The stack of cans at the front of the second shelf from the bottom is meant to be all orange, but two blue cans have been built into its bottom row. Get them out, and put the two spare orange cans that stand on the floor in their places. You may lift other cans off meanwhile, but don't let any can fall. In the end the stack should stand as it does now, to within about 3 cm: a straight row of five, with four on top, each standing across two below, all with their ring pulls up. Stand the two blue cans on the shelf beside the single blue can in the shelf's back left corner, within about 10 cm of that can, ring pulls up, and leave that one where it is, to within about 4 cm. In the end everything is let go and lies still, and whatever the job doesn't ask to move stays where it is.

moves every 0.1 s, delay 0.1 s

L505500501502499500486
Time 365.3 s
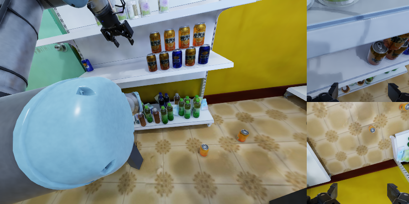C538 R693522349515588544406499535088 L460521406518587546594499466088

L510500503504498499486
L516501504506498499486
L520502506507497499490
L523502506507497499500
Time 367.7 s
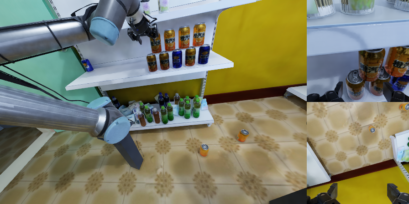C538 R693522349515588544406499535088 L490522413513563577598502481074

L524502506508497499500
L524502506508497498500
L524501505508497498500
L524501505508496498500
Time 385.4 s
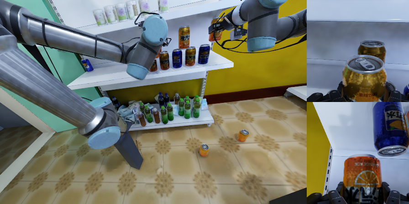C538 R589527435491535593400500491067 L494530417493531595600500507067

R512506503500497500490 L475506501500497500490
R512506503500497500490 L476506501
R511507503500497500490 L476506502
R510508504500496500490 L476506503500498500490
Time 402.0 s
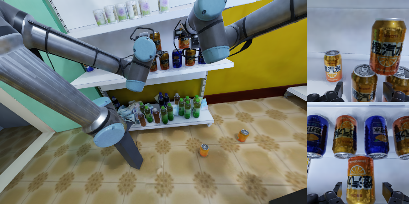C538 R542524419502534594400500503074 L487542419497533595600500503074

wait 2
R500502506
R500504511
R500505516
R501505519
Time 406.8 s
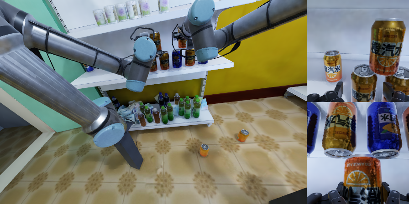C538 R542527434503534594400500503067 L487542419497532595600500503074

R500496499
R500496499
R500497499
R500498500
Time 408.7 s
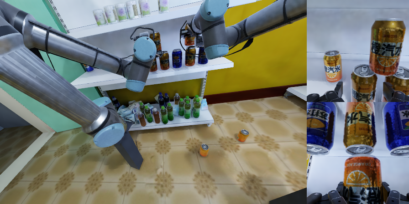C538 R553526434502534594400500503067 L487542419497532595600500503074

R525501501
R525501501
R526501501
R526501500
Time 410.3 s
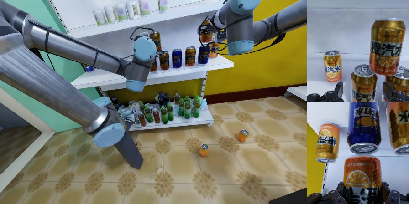C538 R576526434502534594400500503067 L487542419497532595600500503074

R525501500
R526501500
R525501500
R525502500
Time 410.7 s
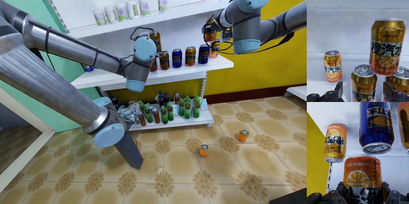C538 R582526434503534594400500503067 L487542419497532595600500503074

R525503500
R525506500
R524508500
R523511500
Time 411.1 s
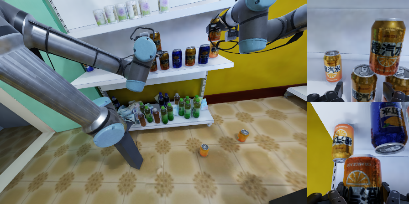C538 R588526434503534594400500503067 L487542419497532595600500503074

R521513500
R519516499
R517519499
R514521499
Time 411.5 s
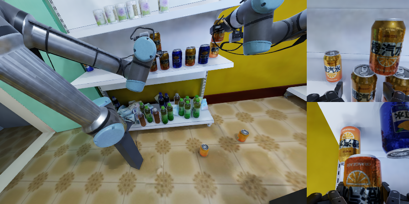C538 R593529434503534594400500503067 L487542419497532595600500503074

R512523499
R510526499
R509527499
R508527499
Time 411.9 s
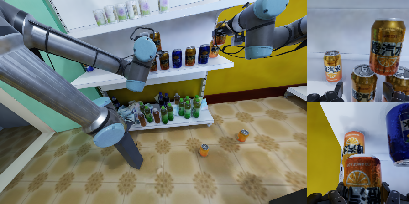C538 R596533434502533594400500503067 L487542419497532595600500503074

R507527499
R506527499
R505527499
R504528498
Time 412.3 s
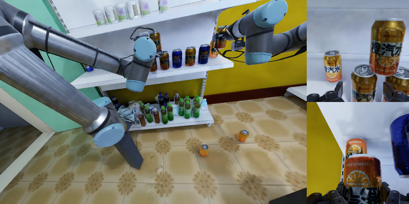C538 R597539434502533594400500503067 L487542419497532595600500503074

R504527498
R503526498
R503524499
R503522499
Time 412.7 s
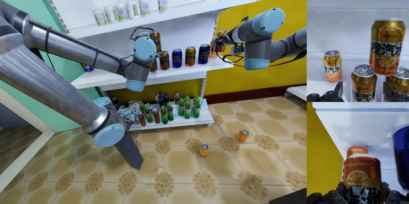C538 R598544433502533594400500503067 L487542419497532595600500503074

R502521499
R502519499
R502518499
R502516499
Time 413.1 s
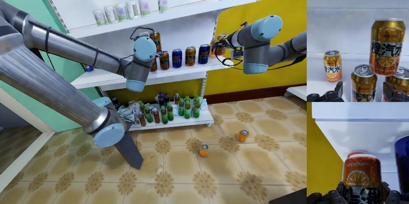C538 R599549433502533594400500503067 L487542419497532595600500503074

R502513499
R501512499
R501511499
R501511500
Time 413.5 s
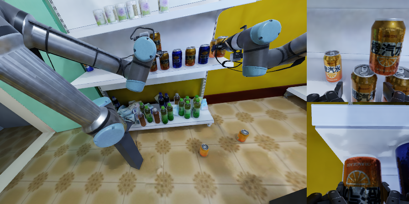C538 R599551433502533594400500503067 L487542419497532595600500503074

R500511500
R500510500
R500510500
R500509499
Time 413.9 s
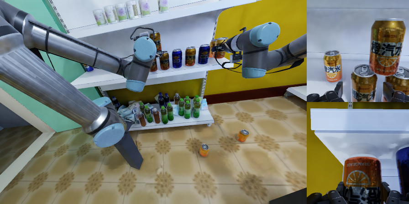C538 R599553433502533594400500503067 L487542419497532595600500503074

R500509499
R500508499
R500508499
R500508499
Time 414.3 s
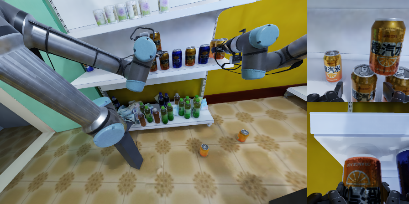C538 R599554433502533594400500503067 L487542419497532595600500503074

R500508499
R500508499
R500507500
R500507500
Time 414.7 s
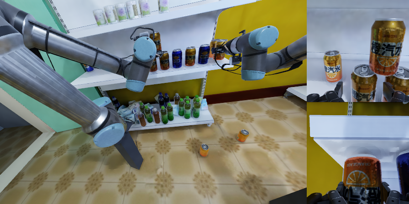C538 R599555433502533594400500503067 L487542419497532595600500503074

R500507500
R500508499
R500507499
R500506499
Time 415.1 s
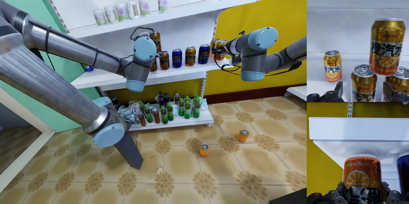C538 R599556433502533594400500503067 L487542419497532595600500503074

R500505499
R500504499
R500504500
R500503500
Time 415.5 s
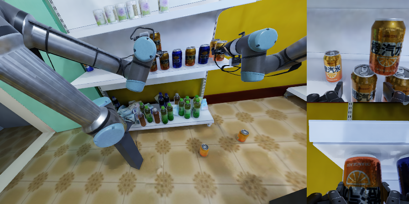C538 R599557432502534594400500503067 L487542419497532595600500503074

hold
hold
hold
hold
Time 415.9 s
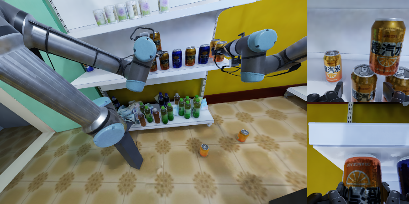C538 R599558432503534594400500503067 L487542419497532595600500503074

hold
R500499500500500500514
R500499500500500500507
R500499500500500500507
R500499500500500500507
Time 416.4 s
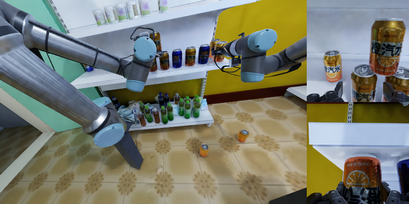C538 R599558432503534594400500503068 L487542419497532595600500503074

R500496495500500500505 L504501500
R500493490 L508501500
R500490485 L511502500
R500489482 L514501500
